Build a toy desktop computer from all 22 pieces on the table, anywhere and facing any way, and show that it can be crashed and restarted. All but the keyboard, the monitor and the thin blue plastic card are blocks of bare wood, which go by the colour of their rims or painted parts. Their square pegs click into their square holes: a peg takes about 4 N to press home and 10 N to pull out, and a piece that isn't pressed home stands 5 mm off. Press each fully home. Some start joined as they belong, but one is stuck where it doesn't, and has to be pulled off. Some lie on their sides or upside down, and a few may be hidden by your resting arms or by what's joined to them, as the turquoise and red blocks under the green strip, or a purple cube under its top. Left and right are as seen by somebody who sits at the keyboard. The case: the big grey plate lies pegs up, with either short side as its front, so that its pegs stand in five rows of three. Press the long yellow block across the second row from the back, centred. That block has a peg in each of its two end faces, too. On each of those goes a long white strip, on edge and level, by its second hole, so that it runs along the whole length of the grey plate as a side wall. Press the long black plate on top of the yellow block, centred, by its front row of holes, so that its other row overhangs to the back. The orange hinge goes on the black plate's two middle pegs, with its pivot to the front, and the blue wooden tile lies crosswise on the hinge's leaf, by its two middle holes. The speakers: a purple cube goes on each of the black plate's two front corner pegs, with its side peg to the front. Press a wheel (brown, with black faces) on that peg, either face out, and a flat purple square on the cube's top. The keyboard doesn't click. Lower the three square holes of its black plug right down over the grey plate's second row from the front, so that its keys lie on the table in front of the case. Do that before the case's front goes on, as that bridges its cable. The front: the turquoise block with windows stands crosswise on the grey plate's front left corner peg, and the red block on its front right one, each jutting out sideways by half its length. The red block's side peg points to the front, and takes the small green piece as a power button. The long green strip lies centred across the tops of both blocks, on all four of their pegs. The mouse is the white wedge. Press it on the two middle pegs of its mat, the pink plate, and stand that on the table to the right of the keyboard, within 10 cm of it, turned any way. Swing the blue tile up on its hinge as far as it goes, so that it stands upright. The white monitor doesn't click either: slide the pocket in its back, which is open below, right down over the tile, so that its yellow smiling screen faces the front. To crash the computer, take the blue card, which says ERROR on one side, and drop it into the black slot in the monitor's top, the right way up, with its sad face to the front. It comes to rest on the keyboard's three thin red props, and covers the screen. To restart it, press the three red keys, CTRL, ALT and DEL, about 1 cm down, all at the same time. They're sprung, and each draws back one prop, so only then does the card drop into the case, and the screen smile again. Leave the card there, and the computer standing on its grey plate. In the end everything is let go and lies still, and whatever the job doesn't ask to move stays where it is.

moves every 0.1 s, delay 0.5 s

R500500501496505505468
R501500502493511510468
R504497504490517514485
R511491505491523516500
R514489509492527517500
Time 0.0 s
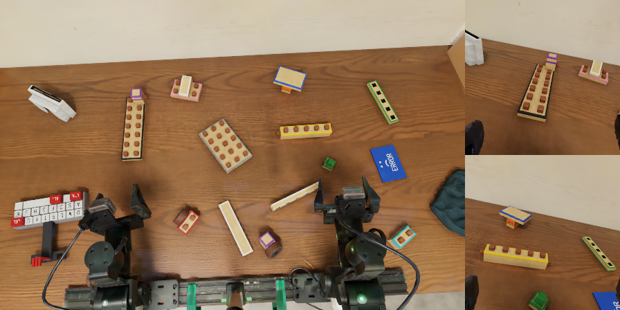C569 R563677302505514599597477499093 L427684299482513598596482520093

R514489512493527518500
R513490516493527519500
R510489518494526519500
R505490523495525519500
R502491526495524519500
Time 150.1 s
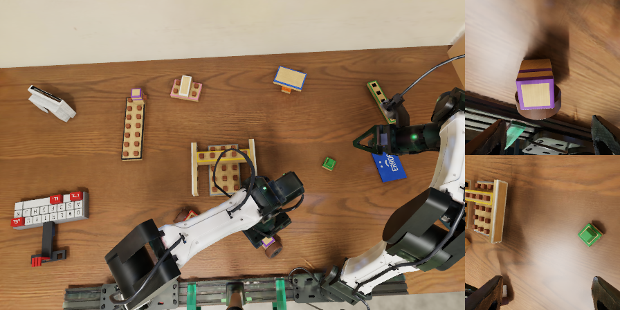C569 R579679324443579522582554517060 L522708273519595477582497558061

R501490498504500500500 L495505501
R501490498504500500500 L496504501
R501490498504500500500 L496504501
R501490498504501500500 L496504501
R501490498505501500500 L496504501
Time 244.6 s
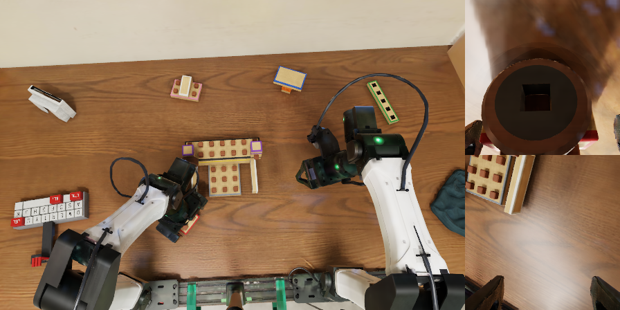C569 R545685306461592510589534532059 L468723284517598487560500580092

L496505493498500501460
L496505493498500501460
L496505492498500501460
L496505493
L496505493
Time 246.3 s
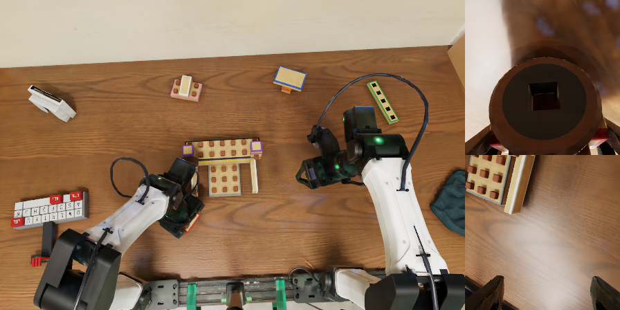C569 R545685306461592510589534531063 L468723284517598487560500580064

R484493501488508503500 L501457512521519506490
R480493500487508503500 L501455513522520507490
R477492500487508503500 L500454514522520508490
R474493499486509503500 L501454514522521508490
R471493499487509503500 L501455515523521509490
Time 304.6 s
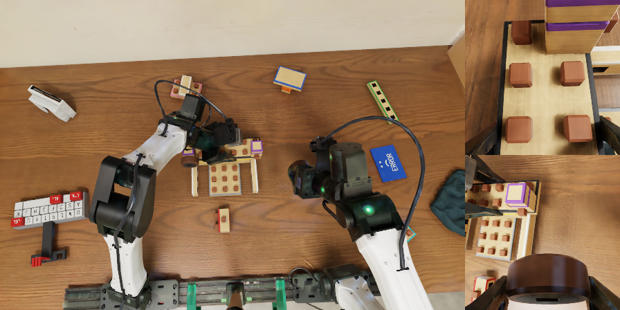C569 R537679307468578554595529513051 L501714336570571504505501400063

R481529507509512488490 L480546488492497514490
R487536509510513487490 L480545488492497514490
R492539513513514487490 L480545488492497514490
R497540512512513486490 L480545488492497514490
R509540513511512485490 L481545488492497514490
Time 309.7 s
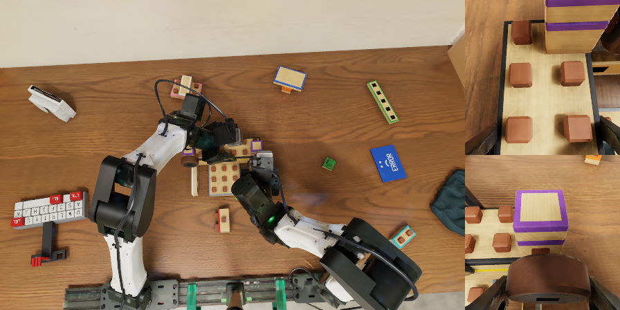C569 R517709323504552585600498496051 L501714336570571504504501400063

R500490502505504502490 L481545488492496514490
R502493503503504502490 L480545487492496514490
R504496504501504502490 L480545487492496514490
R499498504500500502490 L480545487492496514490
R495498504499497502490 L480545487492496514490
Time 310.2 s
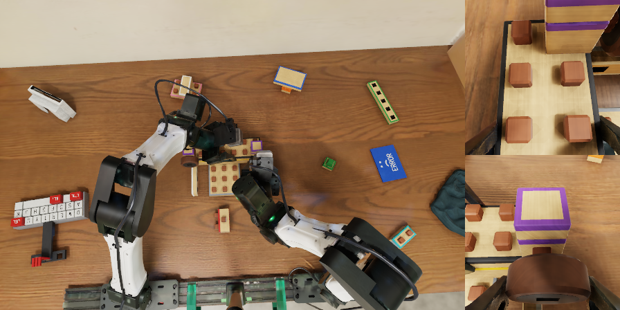C569 R517710323503552585600499497051 L501714336570571504504501400063

R493495504501497502490 L480545487492496514490
R492491504503498502490 L480545487492496514490
R496488504505502502490 L480545487492497514490
R499486504507506503490 L480545487492497514490
R502489505505506503490 L481545487492497514490
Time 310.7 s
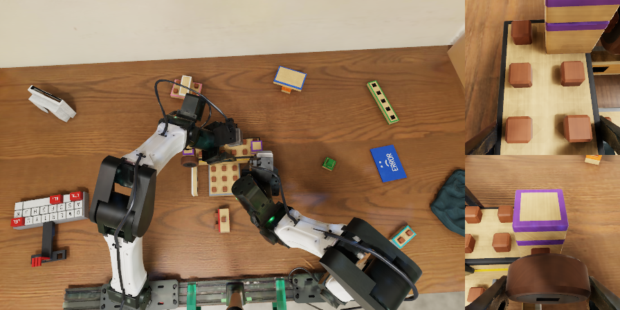C569 R517709323504552585600499497051 L501714336570571504504501400063

R505492507503505503490 L481545488492496514490
R500495506501501503490 L480545487492496514490
R496496506499497503490 L480545487492497514490
R497491508501497503490 L486541483493500511490
R499485509504498502490 L492536479493503509490
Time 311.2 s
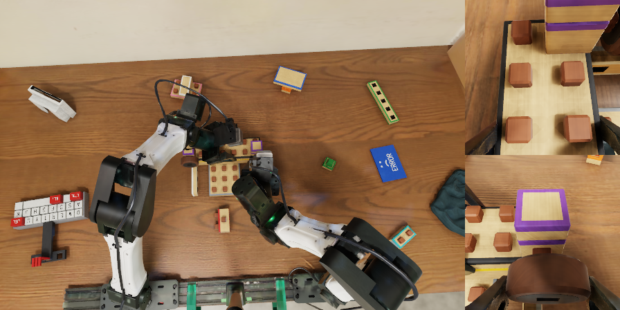C569 R517709323504552586600498497051 L501714336570571504505501400063

R499483509505499502490 L493535478493504508490
R500483509505500503490 L495533476493505507490
R500482509505501504490 L497531475493506506490
R500481510505502504490 L499530474493507506490
R500481511506503505490 L501528473493507505490
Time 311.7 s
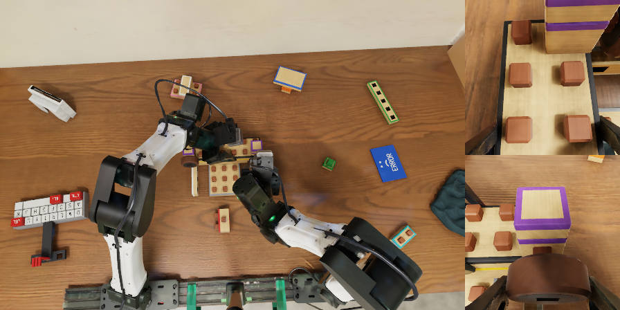C569 R517710324502553585600499498051 L501714336570571504505500400063

R500480511506503505490 L501528472493507504490
R500480511506503505490 L501528472493507504490
R500480511506503505490 L501528472493507504490
R500480511506503505490 L501528472493507504490
R500480511506503505490 L501528472493507504490
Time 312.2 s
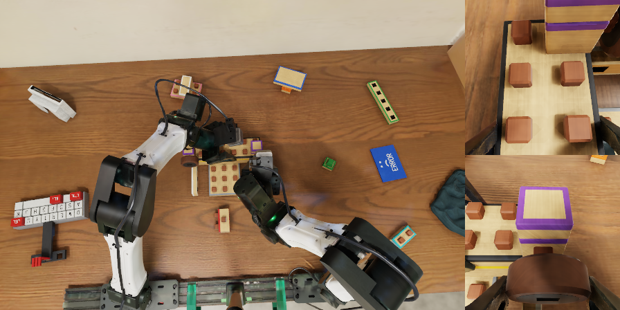C569 R517710324501553585600497500051 L501714336570572503504500400063

R500480511506503505490 L501528472493507504490
R500481511506503505490 L501528472493507504490
R500481511506503505490 L501528472493507504490
R500480511506503505490 L501528472493507504490
R495488504504501503490 L501528472493507504490
R490495497503499502490 L501528472493507504490
R494494498504501502490 L501528472493507504490
R500493500504504502490 L501528472493507504490
R502497501502503502490 L501528473493506504490
R502499502500502502490 L500528475493505505490
R498499502499499502490 L499528476493504505490
R494499501499497502490 L499528476493504505490
R494495502502498502490 L499528476493504505490
R494491502504500502490 L499528476493504505490
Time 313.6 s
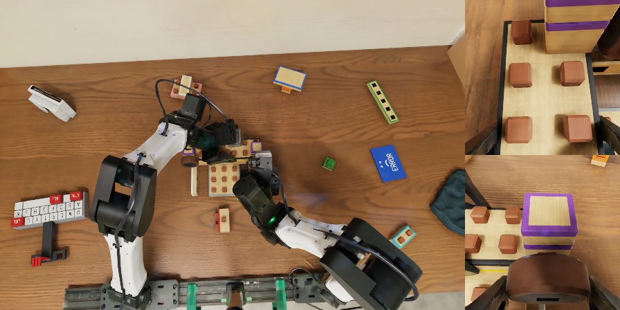C569 R516709323501551586600498500051 L501714335570571502502501400063

R498491502504503502490 L499528477493504505490
R502490503504505502490 L499528476493504505490
R503493505503504502490 L499528477493504505490
R503496505501502502490 L499528477493504505490
R498495505500500502490 L499528477493504505490
R494495505500497502490 L499528477493504505490
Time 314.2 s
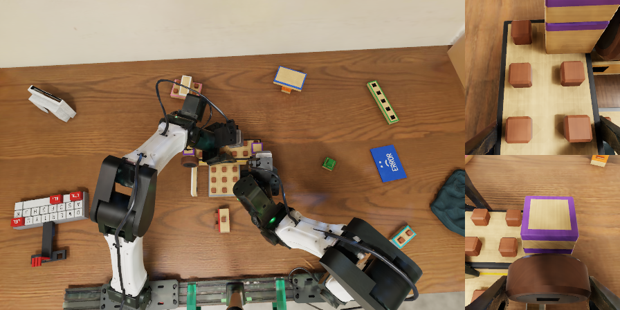C569 R516709323501551586600499500051 L501714335570571502502501400063

R494490505503499502490 L499528477493504505490
R494487505505501502490 L499528477493504505490
R498486505506504502490 L499528477493504505490
R503486506506507502490 L499528477493504505490
R504489507504506502490 L499528477493504505490
R503492508502503503490 L499528477493504505490
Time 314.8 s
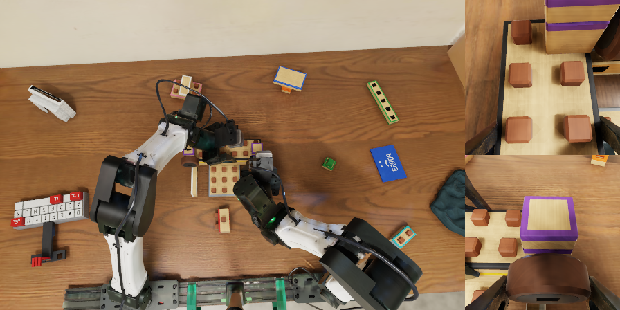C569 R516709323501551586600499499051 L501714335570571502502501400063

R498491508502500502490 L499528477493504505490
R494491508501498502490 L499528477493504505490
R496488508502499502490 L499528476493504505490
R498486509502500503490 L500528476493504505490
R499483510503501503490 L500527476493504505490
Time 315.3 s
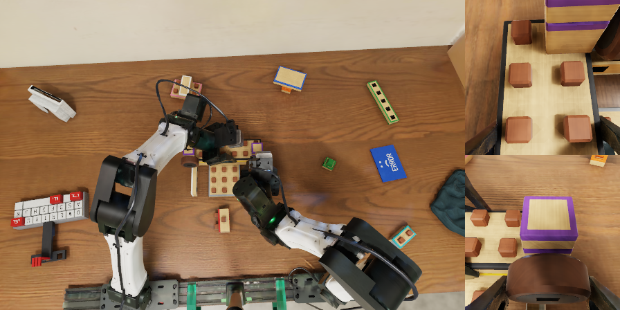C569 R516709323501551586600499499051 L501714335570571502502501400063

R500482510503502503490 L500527476492504505490
R500481510504503503490 L501527476492504505490
R500479512505503503490 L501527476492505504490
R501479512506503504490 L501527476492505504490
R500479512506503504490 L501527476492505504490
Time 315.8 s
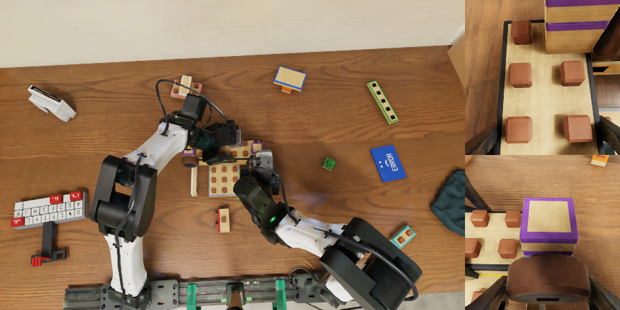C569 R516709324501552586600499500051 L501714335570571502502501400063

R500479511506503503490 L501527476492505504490
R501480511506503503490 L501527476492505504490
R501479511506503503490 L501527476492504504490
R501480511506504503490 L501527476492504504490
R501480511506504503490 L501527475492504504490
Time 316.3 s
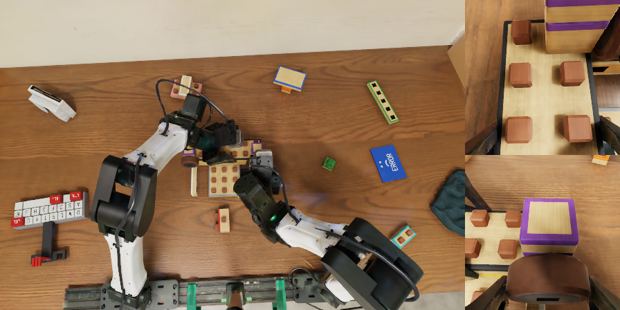C569 R516709324500553585600499500051 L501714335570571501501501400063

R501479511506504504490 L501527475492504504490
R501479511506504504490 L501527475492504504490
R501479511506504504490 L501527475492504504490
R500479511506503503490 L501527475492504504490
R501479511506503503490 L501527475492504504490
R501484512504505503490 L500527476492504505490
R501487513504506503490 L500526477493504505490
R501487513504506503490 L500526477493504505490
R502488510504506502490 L500526477493505505490
R503488507504505502490 L499526478494505505490
R502486510505505502490 L499526479494505505490
R502485512506506502490 L498526479494505505490
R502483514506507502490 L498526479495505505490
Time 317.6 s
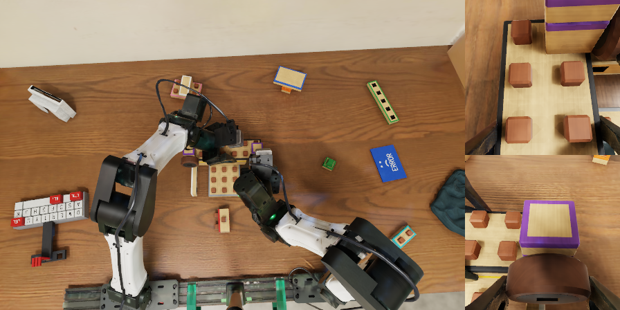C569 R516709324501553585600499500051 L501714335570571501501501400063

R502482515506507502490 L498526479495505505490
R502482515506506503490 L498526479495505505490
R502483514507506503490 L498526479495505505490
R502483514507506502490 L498526479495505505490
R502483514507506502490 L498526479494505505490
R502483514507506502490 L498526479495505505490
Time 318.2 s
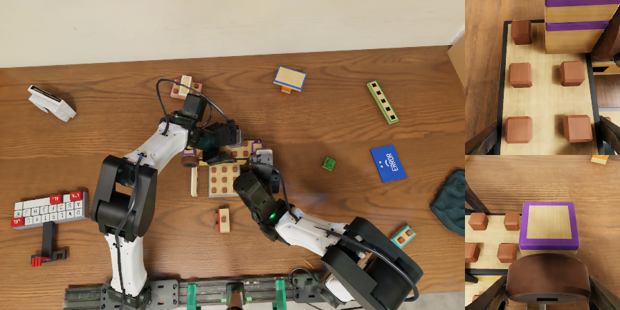C569 R516709325501554584600500499051 L501714335570571501502500400063

R502483514507506502490 L498526479495505505490
R502483514507506502490 L498526479495505505490
R502483514507506502490 L498526479495505505490
R501490508504503501490 L499514489497503503490
R500498501501501501490 L499502498499500501490
R500502498500500500490 L500496503501499499490
R500501499500500500522 L500497503501500499518
R500501499500500500522 L500497502500500500518
R500501499500500500519 L500497501500500500516
R499501498 L501498502
R498501498
R498502498
R496480501502499502500 L493485503503500499500
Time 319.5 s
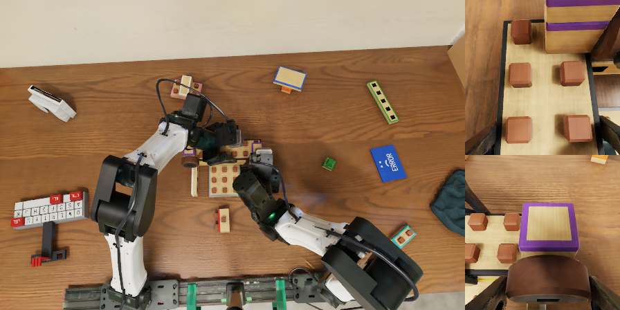C569 R516709325502554584600499498062 L501714335570572501502500400072

R495459504504500504500 L486470504505501499500
R494437505505501505500 L479459505506499499500
R494424507507501506500 L475448509509498499500
R502435513507502505500 L482449509508493501500
R509450520507503504500 L491457507507490503500
R514464522504503501500 L497466502503488505500
